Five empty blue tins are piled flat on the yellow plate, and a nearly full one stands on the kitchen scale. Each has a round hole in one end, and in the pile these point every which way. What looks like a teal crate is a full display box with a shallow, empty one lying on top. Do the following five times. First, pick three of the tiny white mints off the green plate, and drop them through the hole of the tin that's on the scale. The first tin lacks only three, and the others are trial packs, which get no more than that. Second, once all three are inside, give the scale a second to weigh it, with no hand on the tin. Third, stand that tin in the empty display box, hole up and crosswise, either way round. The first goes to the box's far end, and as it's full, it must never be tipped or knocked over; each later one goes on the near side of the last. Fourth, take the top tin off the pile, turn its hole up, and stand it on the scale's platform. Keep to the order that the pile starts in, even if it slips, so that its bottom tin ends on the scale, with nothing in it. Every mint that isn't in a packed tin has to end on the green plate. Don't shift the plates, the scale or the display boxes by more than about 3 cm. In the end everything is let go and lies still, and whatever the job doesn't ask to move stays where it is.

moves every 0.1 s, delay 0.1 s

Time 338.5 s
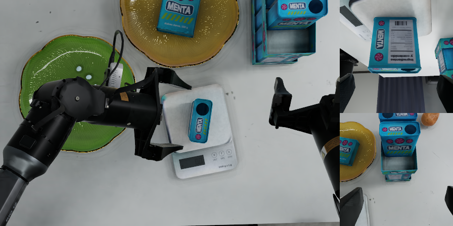C588 R551643263501576565600499501099 L501665248570571490514499599099

L499495499
L499495499
L499495499
L499495499
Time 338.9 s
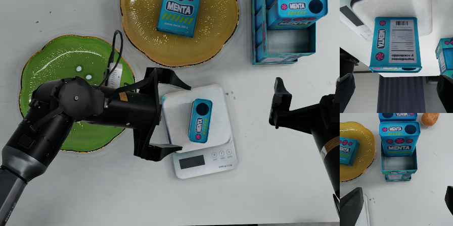C588 R551643263501576565600499501099 L501664248570570490515499599099

L500496500
L500498500
hold
hold
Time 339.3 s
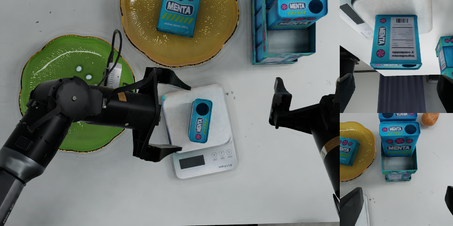C588 R551643263501576565600499501099 L501663248571570490515499599099

hold
R500501498500496500500 L495506502503502503460
R501502496499493500500 L490511504506505505460
R499505493499488500500 L482518507510509509460
R499507491499484501500 L477524509512513512460
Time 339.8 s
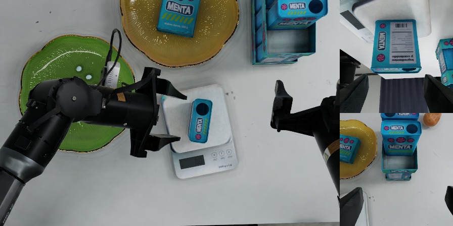C588 R551643261497577564600498507099 L498666248567574490519495598052

R498509490500481501500 L473527511513515514468
R498508490500480501500 L472528512513516514485
R497508491501480501500 L470529512512516515500
R497508491501480501500 L470528512512517515500
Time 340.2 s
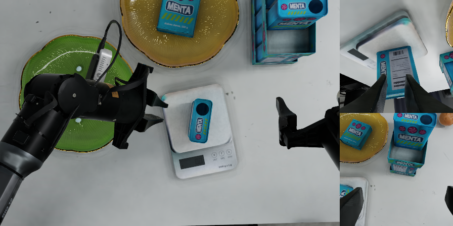C588 R552646257483578560596499528099 L489673251553584492537486592021

R498509490501480501500 L469527512511517515500
R498510490501480501500 L468526513511518515500
R498512488500480501500 L468524514510518515500
R497513487499480502500 L468523515510519515500
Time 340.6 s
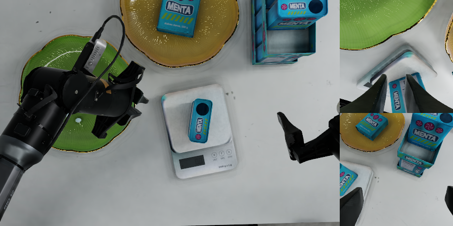C588 R552648255470577556588499548099 L478680255537593494556483581021

R497514486499480502500 L467522515509519515500
R497516487498480502500 L467521515508519515500
R497520487498480502500 L467520516508520515500
R497521488498481502500 L468519516507519514500
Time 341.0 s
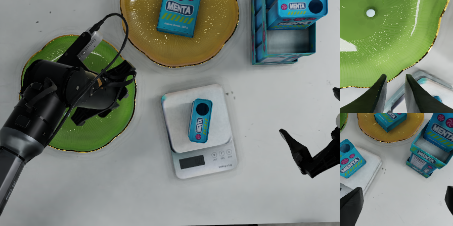C588 R552652251458577548575499566099 L467685259520598496574488566021

R497516491498486502500 L478515512505514510500
R497517492498488502500 L481513510504512509500
R497518493498490503500 L483513510503511508500
R497519493498491503500 L484513510503511508500
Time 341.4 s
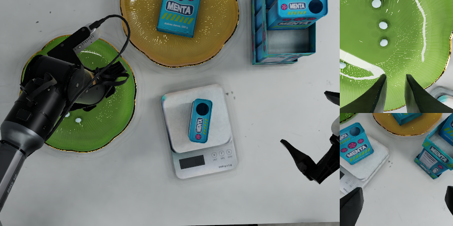C588 R552658248452578540563499578099 L459689261508600497585495553021

R497516494498492503500 L486512510503510507500
R497513495498495503500 L490511509503508505500
R497512496498497503500 L493511508503506504500
R497512497498498503500 L494512507502505503500
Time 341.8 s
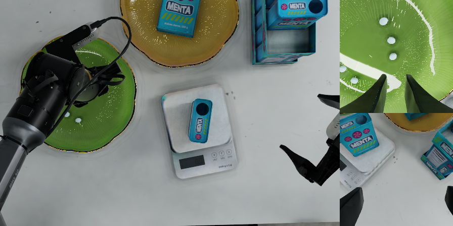C588 R552661247449578536558499582099 L455690263502600499589499546021

R498512498499498503500 L494512506502505503500
R499512499499499503500 L494513505501505503500
R499511500 L494513504501504503500
R499508501 L495512502500503502500
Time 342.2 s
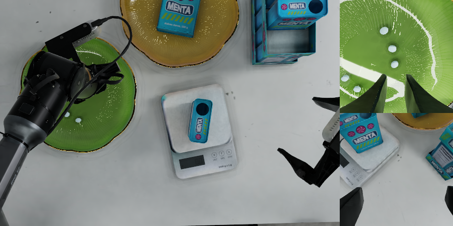C588 R551664246447578534555501583099 L454692264500600501590500543021

R500505501 L497510501
R500504502 L499509500
R500504502 L499508500
R500504502 L499508500
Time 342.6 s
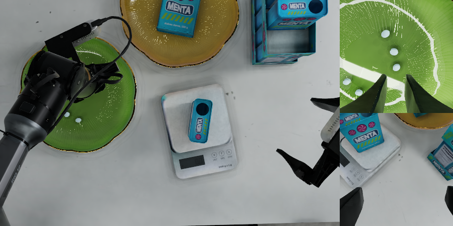C588 R551664246447578534555501583099 L453692265499600501591500542021

R500504501 L499507500
R500502501 L500504500
hold
hold
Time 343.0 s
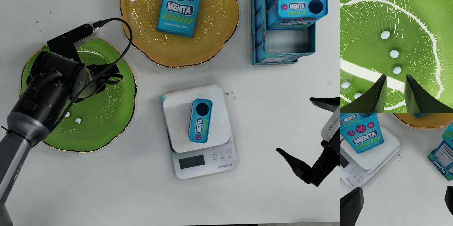C588 R551665246446577535556502583099 L453694264499600500591501541021

hold
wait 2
L500508500
L501516501
L501519501
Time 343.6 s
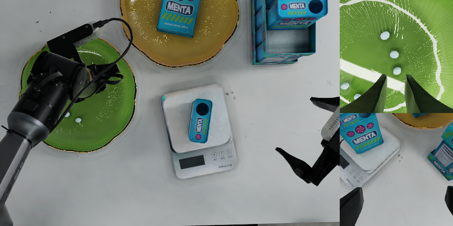C588 R551665246446577535556502583099 L453696265499600500591501541021

L501518501
L501513501
L501510501
L501506500
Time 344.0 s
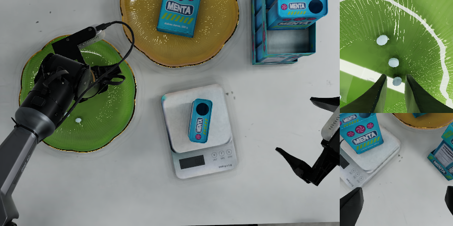C588 R551665246446577535556502583099 L453701265499600500591501541021

L501503500
L500502500500500500486
L500502500500500500486
L500502499500500500495
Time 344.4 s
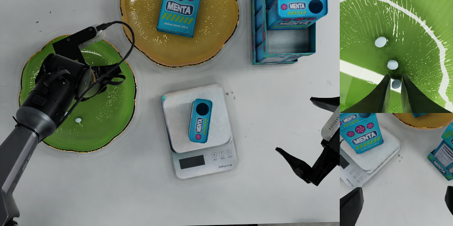C588 R551665246446577535556502583099 L453701265499600501591501541008

L501502499
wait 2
L503491498501503500500
L507481497501505500500
L516471495503512499500
L524462493505518498500
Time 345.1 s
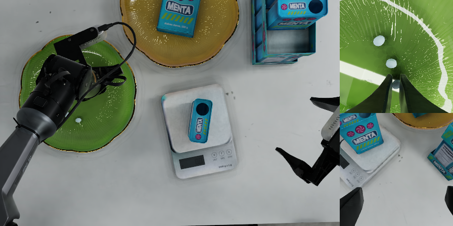C588 R551665246446577535556502583099 L454700264499600502593500537008

L530458492507522498500
L532458492508524498500
L533459493508524498500
L532459493507524498500
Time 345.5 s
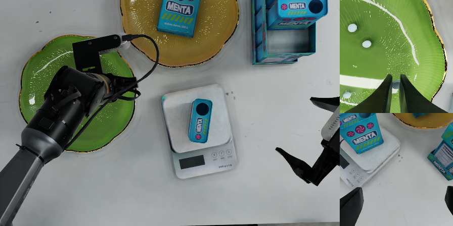C588 R551665246446577535556502583099 L464689262502600509599497512008

L532460492507523498500
L532460491507523498500
L533461491508524497500
L533462491508524497500
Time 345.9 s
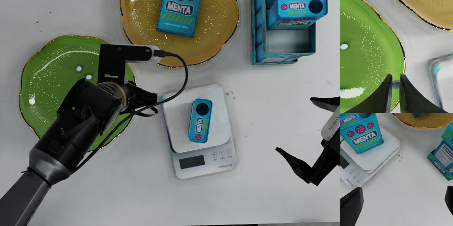C588 R551665246446577535556502583099 L475680260507599514599495485008

L534463490508524497500
L534464490507523497500
L535465489507523497500
L536467488507523497500
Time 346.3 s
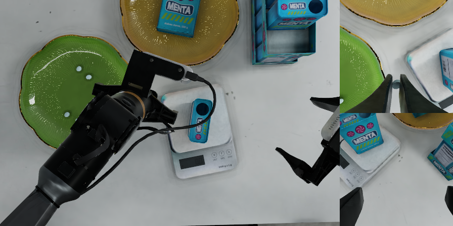C588 R551665246446577535556502583099 L487671258514597519589496456008

L537469487507523497500
L538471486507523497500
L526478489504516497500
L525486490503514498500
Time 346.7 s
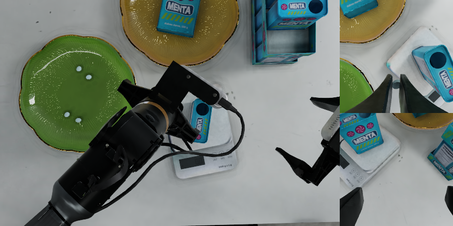C588 R551665246446577535556502583099 L497665256520595522577498437008

L524492490502512498500
L525493490503512498500
L522493491502510498500
L519495494502507497500
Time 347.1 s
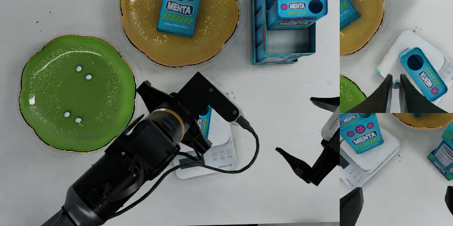C588 R551665246446577535556502583099 L503665253522595521569500428008

L516497497502504497500
L514498498502503497500
L513498497501503497500
L511498497501502497500
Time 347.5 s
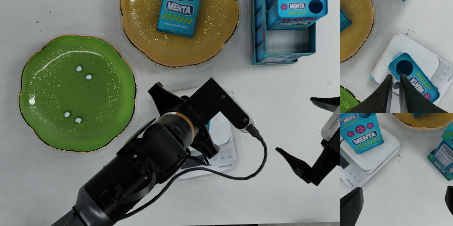C588 R551665246446577535556502583099 L506667253524595521566500425008

L511499497501502498500
L511500496501502498500
L508499497
L506496498
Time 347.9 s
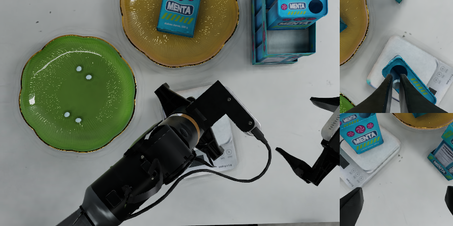C588 R551665246446577535556502583099 L508668252525594521565500424008

L504495499
L504495499
L504495499
L503495499
L503495499
L503495499
L502495500
L502495500
L501496500
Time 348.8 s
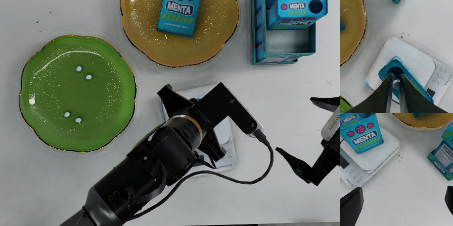C588 R551665246446577535556502583099 L509668252526594521564500423008

L500497500
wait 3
L502499503
L504499506
L503501505500500500512
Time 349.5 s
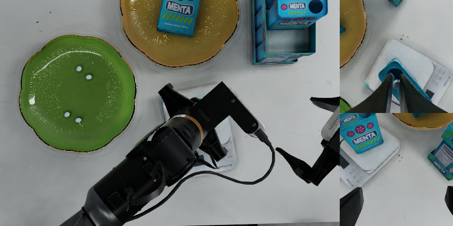C588 R551665246446577535556502583099 L511666253528593523564500423008

L500505503499500501512
L497508501498500502507
L497508501498500502500
L498508500498500502500
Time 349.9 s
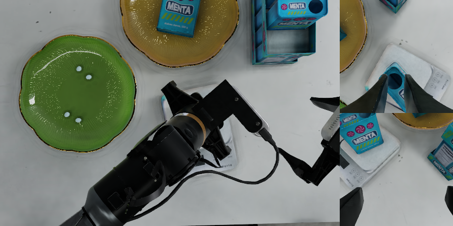C588 R551665246446577535556502583099 L511665253529593523564499423019

L497508500498500502500
L487501503
L477492506
L466492509
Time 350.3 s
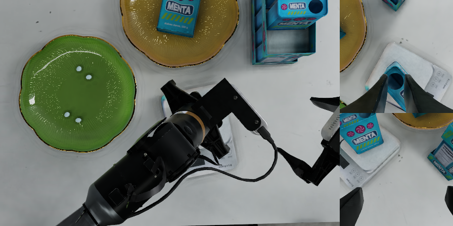C588 R551665246446577535556502583099 L508666255527594521564499423019

L459493510
L459496510
L459501511500500501500
L460505512
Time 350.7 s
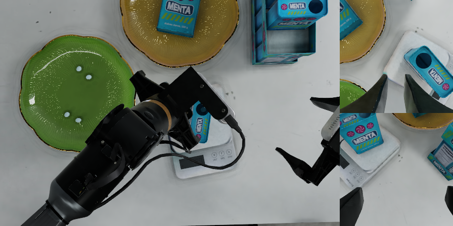C588 R551665246446577535556502583099 L495665258526594520564499423019

L461506513500499501500
L462509514499498501500
L462511513498498502500
L463512513497498503500
